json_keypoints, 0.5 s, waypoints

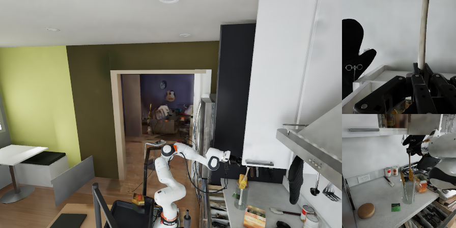R 632 121 409, 93 -29 -23, 30 95 -1, 10. Camera 20 -1106 1117, -2 97 -22, 100 2 0
{"arm": {"points": [520.0, 155.7, 436.1, 627.1, 106.5, 408.9, 636.0, 135.0, 408.8]}}

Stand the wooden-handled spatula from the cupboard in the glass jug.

{"arm": {"points": [517.3, 148.4, 320.1, 625.9, 102.4, 295.7, 632.1, 121.7, 295.7]}}
